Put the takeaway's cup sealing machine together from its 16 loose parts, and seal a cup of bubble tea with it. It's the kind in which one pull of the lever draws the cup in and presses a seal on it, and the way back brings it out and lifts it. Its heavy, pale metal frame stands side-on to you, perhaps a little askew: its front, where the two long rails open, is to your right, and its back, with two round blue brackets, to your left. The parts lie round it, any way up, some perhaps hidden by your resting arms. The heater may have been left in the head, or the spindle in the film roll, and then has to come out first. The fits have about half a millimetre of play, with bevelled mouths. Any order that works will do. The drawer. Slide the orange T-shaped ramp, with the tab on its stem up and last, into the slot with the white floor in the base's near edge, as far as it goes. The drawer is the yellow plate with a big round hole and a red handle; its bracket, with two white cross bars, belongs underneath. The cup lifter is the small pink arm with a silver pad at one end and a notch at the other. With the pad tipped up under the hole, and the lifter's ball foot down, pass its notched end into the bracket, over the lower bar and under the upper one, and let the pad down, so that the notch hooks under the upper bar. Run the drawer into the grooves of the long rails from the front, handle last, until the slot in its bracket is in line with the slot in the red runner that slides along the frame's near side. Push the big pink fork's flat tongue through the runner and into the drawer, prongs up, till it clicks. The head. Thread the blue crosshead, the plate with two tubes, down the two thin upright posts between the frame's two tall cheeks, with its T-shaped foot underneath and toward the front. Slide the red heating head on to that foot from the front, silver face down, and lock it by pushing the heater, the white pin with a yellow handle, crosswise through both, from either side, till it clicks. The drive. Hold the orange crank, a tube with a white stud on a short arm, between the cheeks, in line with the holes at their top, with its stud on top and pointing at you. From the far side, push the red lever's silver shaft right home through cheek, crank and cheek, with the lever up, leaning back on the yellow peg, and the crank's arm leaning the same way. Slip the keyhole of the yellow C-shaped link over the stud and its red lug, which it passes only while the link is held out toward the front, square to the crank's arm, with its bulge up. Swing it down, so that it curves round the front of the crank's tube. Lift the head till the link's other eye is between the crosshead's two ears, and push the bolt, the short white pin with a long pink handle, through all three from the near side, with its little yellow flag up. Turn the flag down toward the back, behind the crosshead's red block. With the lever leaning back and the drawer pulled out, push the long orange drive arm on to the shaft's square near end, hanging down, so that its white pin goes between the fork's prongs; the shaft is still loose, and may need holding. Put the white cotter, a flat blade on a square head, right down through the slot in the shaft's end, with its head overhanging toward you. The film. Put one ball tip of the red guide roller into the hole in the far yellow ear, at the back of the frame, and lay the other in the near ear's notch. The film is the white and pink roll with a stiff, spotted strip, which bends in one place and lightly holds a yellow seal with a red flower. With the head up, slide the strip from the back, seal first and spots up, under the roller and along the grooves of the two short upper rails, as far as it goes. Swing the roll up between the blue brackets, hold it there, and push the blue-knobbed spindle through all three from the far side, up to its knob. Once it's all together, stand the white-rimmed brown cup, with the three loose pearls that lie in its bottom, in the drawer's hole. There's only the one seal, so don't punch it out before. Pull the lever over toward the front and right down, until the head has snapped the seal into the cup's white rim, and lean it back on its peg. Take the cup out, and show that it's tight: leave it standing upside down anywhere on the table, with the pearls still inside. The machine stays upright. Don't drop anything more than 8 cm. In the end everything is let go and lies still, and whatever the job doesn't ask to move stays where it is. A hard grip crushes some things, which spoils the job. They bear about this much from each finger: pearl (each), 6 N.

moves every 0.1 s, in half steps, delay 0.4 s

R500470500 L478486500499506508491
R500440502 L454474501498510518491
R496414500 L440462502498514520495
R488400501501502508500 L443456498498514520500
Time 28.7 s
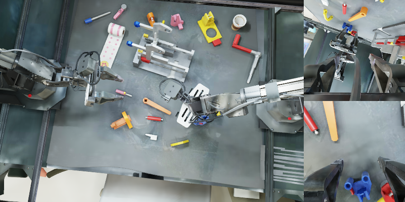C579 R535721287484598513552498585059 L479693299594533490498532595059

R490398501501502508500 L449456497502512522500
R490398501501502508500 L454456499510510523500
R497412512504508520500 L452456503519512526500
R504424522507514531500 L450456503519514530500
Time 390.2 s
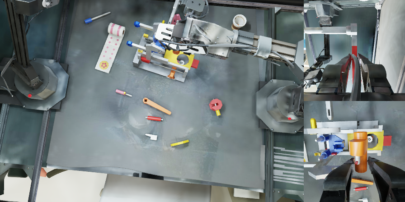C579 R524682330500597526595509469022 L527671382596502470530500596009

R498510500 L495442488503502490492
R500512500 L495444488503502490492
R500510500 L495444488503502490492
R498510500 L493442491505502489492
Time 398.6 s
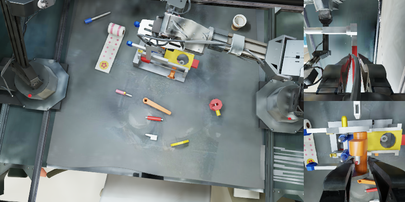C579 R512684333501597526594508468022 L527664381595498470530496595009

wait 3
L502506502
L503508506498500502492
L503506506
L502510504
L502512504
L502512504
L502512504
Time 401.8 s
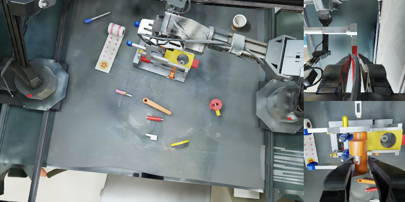C579 R512684333501597526594508468022 L527664381595498470530497595009

L500512498498498502492
L498516496
L500516496
L499514494
L499512492498498502492
L499516494
L501510492
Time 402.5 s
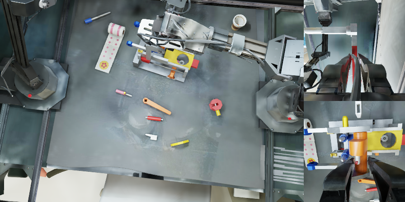C579 R512684333501597526594508468022 L527666382596499470530498595009

L501504492
L501502492
L501502492
L500500496
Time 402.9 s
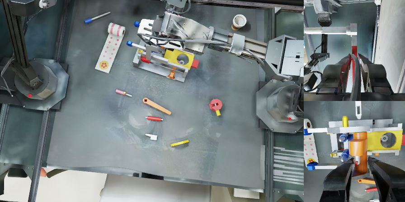C579 R512684333501597526594508468022 L527668381596500471529499596009

L500498496
hold
hold
L500496496
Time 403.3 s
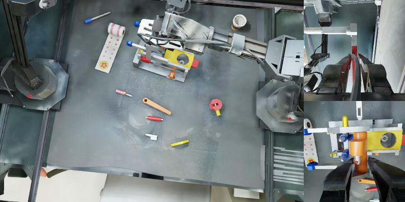C579 R512684333501597526594508468022 L527669381596500471529499596009

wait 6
L500496500
hold
L498496500
L500496498
L500496500
hold
L500496498
L498496500
L498494500
L500496498
L498494496
L495494486
L497492488
L495488486
L495488486
L495488488
L495488486
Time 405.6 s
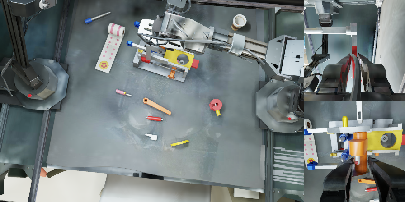C579 R512684333501597526594508468022 L527670380596500471529500596009

L494486484
L495488488
L495486486
L493488487
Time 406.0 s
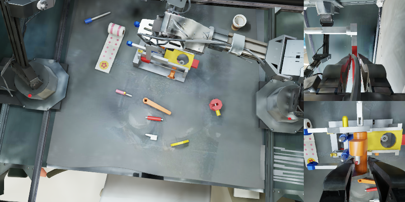C579 R512684333501597526594508468022 L526670378596500471529500596009

L495490490
L495490488
L495488486
L495488488
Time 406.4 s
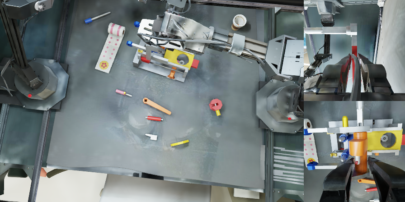C579 R512684333501597526594508468022 L525669376596500471529500596009

L495490486502502498492
L494490484
L495492488
L497490486
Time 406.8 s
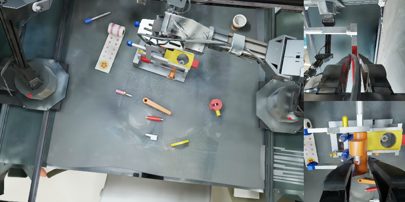C579 R512684333501597526594508468022 L525669374596500471529500596009

L494490484
L496490480
L498490482
L500490480
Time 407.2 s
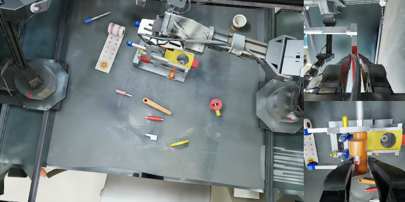C579 R512684333501597526594508468022 L524669372596500471529500596009

L498494480502502500492
L498492478
L496492478500506498492
L496494484
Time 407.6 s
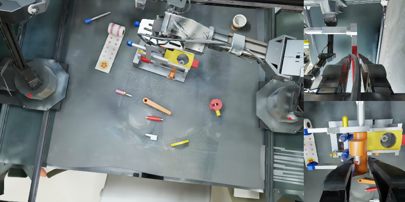C579 R512684333501597526594508468022 L524669370596500471529499596009

L497494488
L497492492
L499492494
L499490494
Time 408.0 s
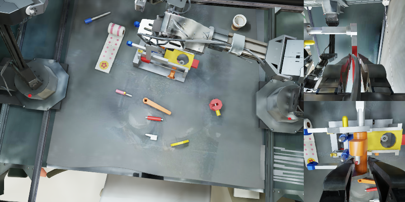C579 R512684333501597526594508468022 L523669367595500470530499595009

L499494494
L499490494
L499492494
L499490494
L499492494
L499492494
L499494494
L499492494
L500494496
L500496496
L500496500
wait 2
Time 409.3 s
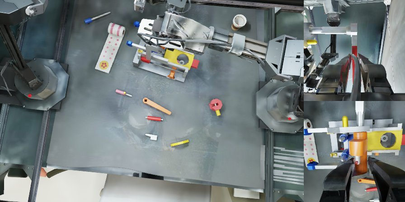C579 R512683333500597526594508468022 L523668366595500469531499595009

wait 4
L498496496500496498492
L497498490501496494492
L495496486501496494492
L496498480
L496500480
L498500476
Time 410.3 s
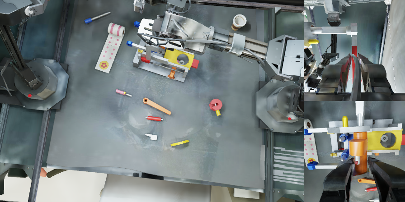C579 R512683333500597526594508468022 L522668366595498470530497595009

L498500476500504500492
L498502476
L497502472
L497502468
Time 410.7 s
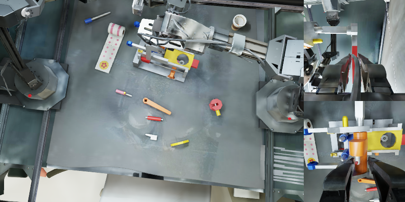C579 R512683333500597526594508468022 L521668364596497471529497596009

L500500500500500500492
L500500500
hold
L502502496
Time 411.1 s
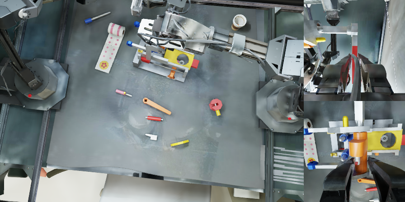C579 R512683333500597526595508469022 L520667364596496473527497596009

R500500500500500500507 L500506496496504498492
R498498500 L499510490493508495492
L497514490491508493492
R498498500 L501514490491508495492
L503512490494506499492
R498496502 L509512487499504508492
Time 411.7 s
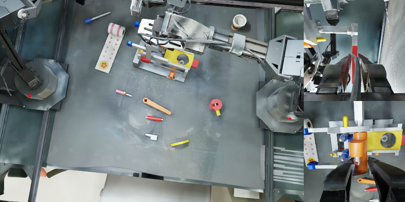C579 R512683333500597526595508469022 L520667364596495472528497596009

R498496502 L515512486502504516492
R498496500 L515510488504504516492
R498496502 L515504492508502515492
R496496502 L517500492510500519492
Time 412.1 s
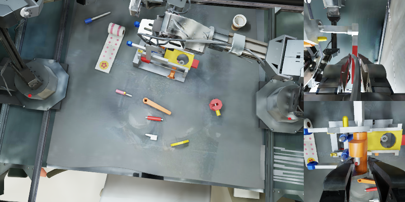C579 R512683333500597526595508469022 L519667363595493470530500596009

R496496502 L516502494510500515492
R496496500 L510498495507500507492
R496496502 L506500497
R496496500 L500498500501500492492
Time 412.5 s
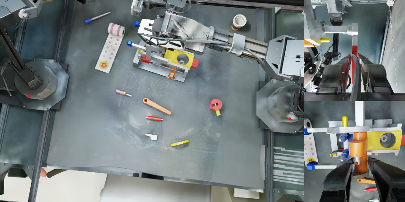C579 R512684333501597525595508468022 L521668362595504469531502595009

R496496502 L496498502498502484492
R496494502 L494498505494500484492
R496494502 L493502507490500485492
R496494500 L491504507488500481492
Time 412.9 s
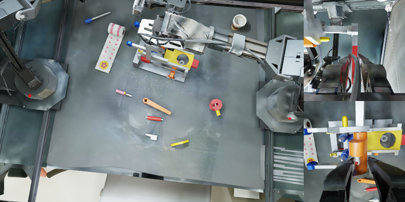C579 R512684333501597525595508468022 L522668361595507469531500595009

R496494502 L493504507488500485492
R496494500 L495506507491498491492
R496494502 L499506506493500495492
R498492502 L504510504497500506492
